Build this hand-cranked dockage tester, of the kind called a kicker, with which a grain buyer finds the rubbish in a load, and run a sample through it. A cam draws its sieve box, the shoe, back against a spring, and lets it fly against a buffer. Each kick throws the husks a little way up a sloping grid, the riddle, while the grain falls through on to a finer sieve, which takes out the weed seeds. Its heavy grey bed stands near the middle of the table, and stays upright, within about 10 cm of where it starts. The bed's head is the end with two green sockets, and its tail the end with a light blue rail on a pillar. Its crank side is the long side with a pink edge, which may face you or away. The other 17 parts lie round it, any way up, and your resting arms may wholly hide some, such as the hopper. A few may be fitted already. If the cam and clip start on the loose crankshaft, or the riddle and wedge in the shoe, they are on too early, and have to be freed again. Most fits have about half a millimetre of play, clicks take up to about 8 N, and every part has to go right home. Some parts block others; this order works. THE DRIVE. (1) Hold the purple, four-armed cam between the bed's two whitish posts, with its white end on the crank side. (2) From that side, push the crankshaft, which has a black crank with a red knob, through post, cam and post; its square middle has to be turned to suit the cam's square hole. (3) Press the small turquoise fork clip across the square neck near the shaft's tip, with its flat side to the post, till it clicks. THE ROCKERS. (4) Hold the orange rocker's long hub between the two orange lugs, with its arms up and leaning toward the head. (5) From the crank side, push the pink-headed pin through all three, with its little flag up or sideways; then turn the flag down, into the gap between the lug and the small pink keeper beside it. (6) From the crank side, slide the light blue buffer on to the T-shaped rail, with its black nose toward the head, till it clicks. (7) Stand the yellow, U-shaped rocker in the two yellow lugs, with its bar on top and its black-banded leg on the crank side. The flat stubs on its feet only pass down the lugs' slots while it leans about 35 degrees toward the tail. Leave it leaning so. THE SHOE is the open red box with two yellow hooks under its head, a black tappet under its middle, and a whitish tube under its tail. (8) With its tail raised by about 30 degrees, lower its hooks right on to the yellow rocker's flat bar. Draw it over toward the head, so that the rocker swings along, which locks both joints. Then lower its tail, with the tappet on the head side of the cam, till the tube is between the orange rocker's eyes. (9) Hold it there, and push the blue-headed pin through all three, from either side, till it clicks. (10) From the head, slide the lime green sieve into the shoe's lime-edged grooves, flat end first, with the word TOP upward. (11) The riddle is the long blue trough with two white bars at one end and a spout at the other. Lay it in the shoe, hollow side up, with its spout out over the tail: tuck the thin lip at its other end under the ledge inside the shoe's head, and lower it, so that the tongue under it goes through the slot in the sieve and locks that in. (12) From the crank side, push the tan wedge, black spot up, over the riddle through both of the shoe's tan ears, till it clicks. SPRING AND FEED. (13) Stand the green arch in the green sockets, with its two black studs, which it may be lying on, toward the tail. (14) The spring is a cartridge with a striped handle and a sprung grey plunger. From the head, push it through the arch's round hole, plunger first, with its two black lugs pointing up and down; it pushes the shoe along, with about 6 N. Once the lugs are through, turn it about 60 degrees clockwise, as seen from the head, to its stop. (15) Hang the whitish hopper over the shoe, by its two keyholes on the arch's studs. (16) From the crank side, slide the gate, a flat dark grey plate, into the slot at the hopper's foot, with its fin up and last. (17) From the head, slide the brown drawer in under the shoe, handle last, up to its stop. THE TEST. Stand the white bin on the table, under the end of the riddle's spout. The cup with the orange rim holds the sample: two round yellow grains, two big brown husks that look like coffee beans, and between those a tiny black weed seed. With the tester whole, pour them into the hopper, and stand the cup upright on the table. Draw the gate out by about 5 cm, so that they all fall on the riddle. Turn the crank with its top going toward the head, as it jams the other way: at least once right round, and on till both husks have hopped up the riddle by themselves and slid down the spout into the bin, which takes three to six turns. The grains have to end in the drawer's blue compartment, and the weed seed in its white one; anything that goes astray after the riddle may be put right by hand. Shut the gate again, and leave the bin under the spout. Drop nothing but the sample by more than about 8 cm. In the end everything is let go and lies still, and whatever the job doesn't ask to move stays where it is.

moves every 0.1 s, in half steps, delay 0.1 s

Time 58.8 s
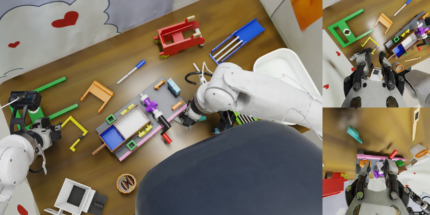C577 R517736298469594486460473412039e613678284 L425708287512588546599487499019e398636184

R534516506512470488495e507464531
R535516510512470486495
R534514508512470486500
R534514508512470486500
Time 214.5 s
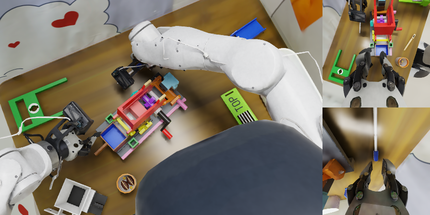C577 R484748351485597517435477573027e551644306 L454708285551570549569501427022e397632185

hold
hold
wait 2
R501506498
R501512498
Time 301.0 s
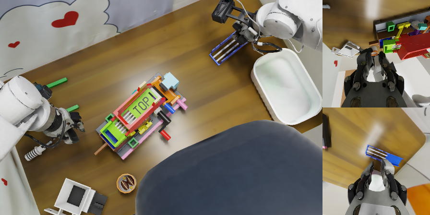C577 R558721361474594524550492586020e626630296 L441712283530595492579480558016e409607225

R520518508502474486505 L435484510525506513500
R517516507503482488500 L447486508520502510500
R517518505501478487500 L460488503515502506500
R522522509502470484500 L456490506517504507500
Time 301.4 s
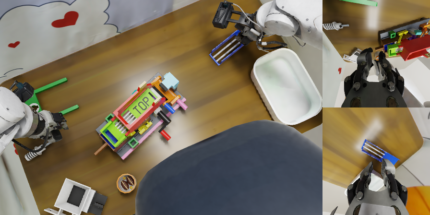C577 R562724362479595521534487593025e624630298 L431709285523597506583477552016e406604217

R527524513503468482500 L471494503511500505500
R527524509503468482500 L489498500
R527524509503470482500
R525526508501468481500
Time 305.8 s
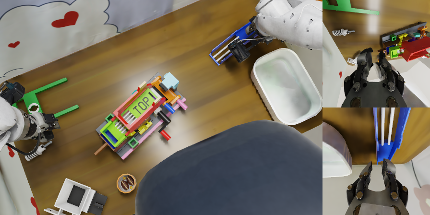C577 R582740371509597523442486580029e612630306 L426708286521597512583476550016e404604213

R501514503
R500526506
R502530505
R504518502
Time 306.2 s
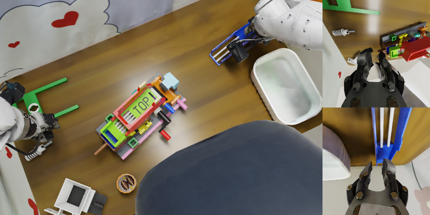C577 R582743372508597523442486580029e610631307 L426708286521597512583476550016e404604213

R504514502
R503514503e482500508
R503516503e481500509
R507514505
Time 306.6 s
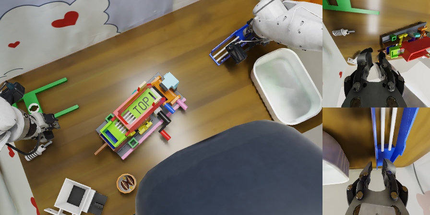C577 R582747373508597523442486580029e608633308 L426708286521597512583476550016e404604213

R505514504
R506516502
R504510502
R504504500
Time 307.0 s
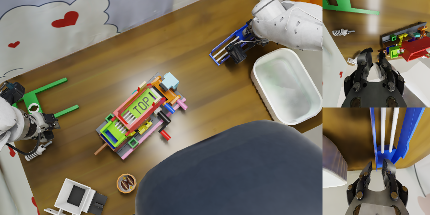C577 R582749373508597523442486580029e606634309 L426708286521597512583476550016e404604213

R503502499498498499471
R502502501498498499471
R504500502501500498485
hold
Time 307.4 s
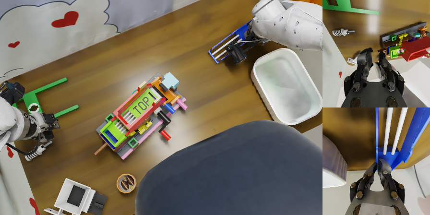C577 R582749374508597523441486580003e605634309 L426708286521597512583476550016e404604213

hold
hold
hold
hold
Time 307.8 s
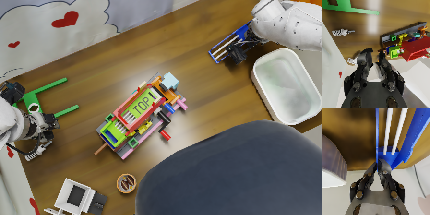C577 R582749373509597523441486580003e605634309 L426708286521597512583476550016e404604213

hold
hold
hold
hold
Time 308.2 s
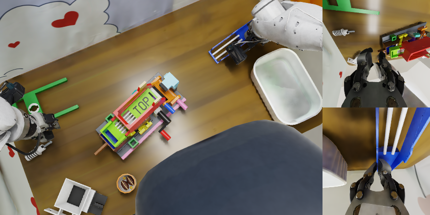C577 R582749373509597523441487580003e606633308 L426708286521597512583476550016e404604213

hold
R498480499
R497458497
R483432493499500502498
R474418485497498501498
R458408480
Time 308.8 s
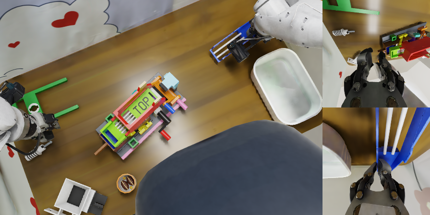C577 R582740371510597521441489580003e609628307 L426708286521597512583476550016e404604213

R449404477497496501498
R444404474497494501498e499440491
R445406475499496502498e493436491
R440422468498494499498
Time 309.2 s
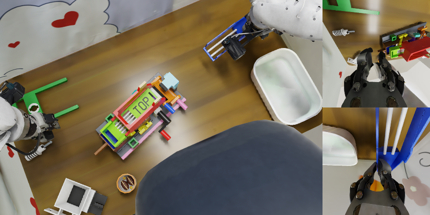C577 R574724366509598519440490579003e612620305 L426708286521597512583476550016e404604213

R433440463496492498498
R431468458494492500498
R434484462496494500498e451462508
R440494462496494498498e447462508
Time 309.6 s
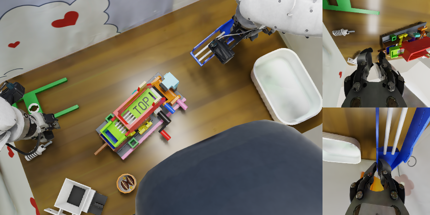C577 R560712358509598515437494577003e606610305 L426708286521597512583476550016e404604213

R444494464497494497498
R443498461497494497498
R441498460494494498498
R443500461494494498498
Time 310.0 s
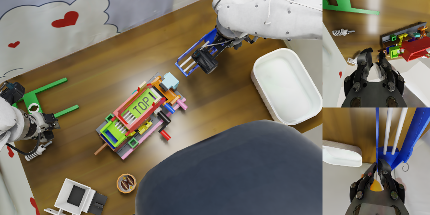C577 R548711350510599513434497575003e596605306 L426708286521597512583476550016e404604213

R448500468496494498498
R458500472e455482499
R466502477498496499498e460482498
R478500484
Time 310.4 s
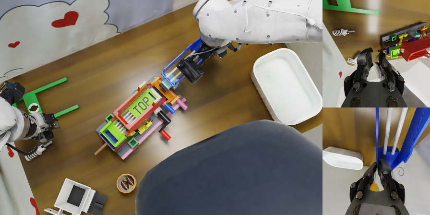C577 R538711344510599510432499573003e588603307 L426708286521597512583476550016e404604213

R483498489
R485498489498500499498
R485498489
R483500493
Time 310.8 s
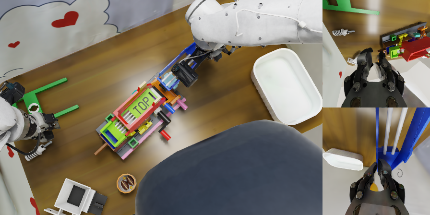C577 R535711341510599509432500573003e584601307 L426708286521597512583476550016e404604213

R486502492498498499498e476488496
R487500490e474486494
R490498494
R493498497
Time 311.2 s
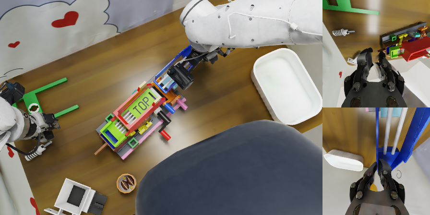C577 R532711339510599508431501572003e580600306 L426708286521597512583476550016e404604213

hold
hold
hold
R495498496
R490498494500498500498
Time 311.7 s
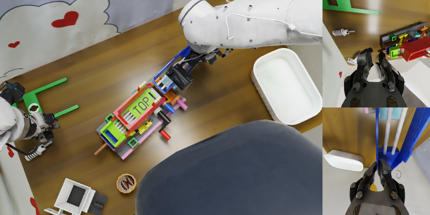C577 R531711339511599508431501572003e579600306 L426708286521597512583476550016e404604213

R492500494
R490500492
R489500489e481490494
R490500487e481490494
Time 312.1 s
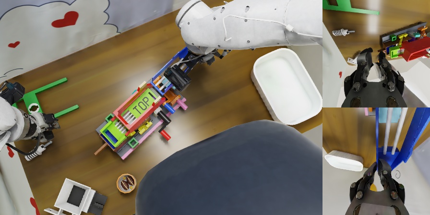C577 R530711338510599509431501572003e578599306 L426708286521597512583476550016e404604213

R493500491
R491502490
R491500490
R490500487
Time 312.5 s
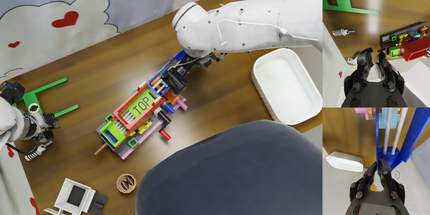C577 R528711337511599509431501572003e575598305 L426708286521597512583476550016e404604213

R487502484
R500500500500500500498
hold
hold
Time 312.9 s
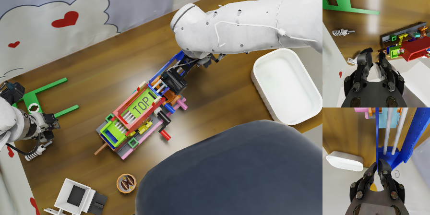C577 R528711337512599510431501572003e574597305 L426708286521597512583476550016e404604213

hold
hold
R504502502
R508504506497500497498
R507504505
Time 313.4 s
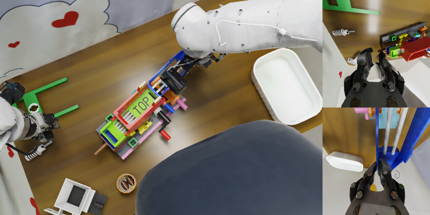C577 R528711337511599509430502572003e575598305 L426708286521597512583476550016e404604213

R502504501
R501502498
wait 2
R500502496
R497502492500498500498
